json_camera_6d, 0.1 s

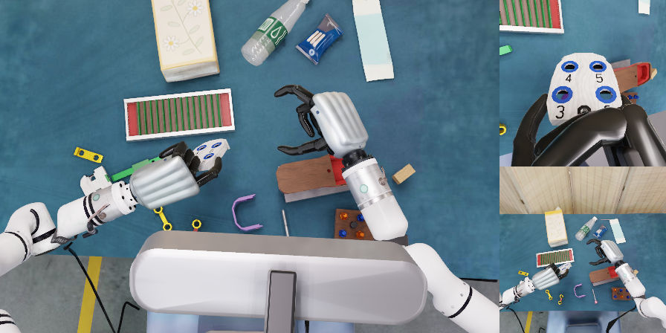R 55 -76 848, -96 4 29, -8 -99 -12, 84, tips -30 85 131, -40 151 140, -43 79 92, -54 79 74, -68 84 61. L -97 -6 925, 52 -5 85, 85 -12 -52, 75, tips 37 77 131, 52 145 138, 49 78 87, 63 78 74, 72 83 55. Camera 1117, 0 -19 -98
{"right": {"position": [0.055, -0.076, 0.848], "rotation": [-0.282, 0.135, -0.950, -0.076, -0.990, -0.118], "gripper": 0.084, "thumb": [-0.030, 0.085, 0.131], "index": [-0.040, 0.151, 0.140], "middle": [-0.043, 0.079, 0.092], "ring": [-0.054, 0.079, 0.074], "little": [-0.068, 0.084, 0.061]}, "left": {"position": [-0.097, -0.006, 0.925], "rotation": [-0.127, -0.992, 0.024, 0.847, -0.122, -0.518], "gripper": 0.075, "thumb": [0.037, 0.077, 0.131], "index": [0.052, 0.145, 0.138], "middle": [0.049, 0.078, 0.087], "ring": [0.063, 0.078, 0.074], "little": [0.072, 0.083, 0.055]}}

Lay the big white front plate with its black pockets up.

{"right": {"position": [0.068, -0.064, 0.873], "rotation": [-0.262, 0.105, -0.959, 0.033, -0.992, -0.118], "gripper": 0.089, "thumb": [-0.029, 0.085, 0.131], "index": [-0.040, 0.151, 0.140], "middle": [-0.043, 0.079, 0.092], "ring": [-0.054, 0.079, 0.074], "little": [-0.068, 0.084, 0.061]}, "left": {"position": [-0.091, -0.009, 0.925], "rotation": [-0.173, -0.979, 0.107, 0.805, -0.203, -0.558], "gripper": 0.054, "thumb": [0.037, 0.076, 0.132], "index": [0.052, 0.145, 0.138], "middle": [0.049, 0.078, 0.087], "ring": [0.063, 0.078, 0.074], "little": [0.072, 0.083, 0.055]}}
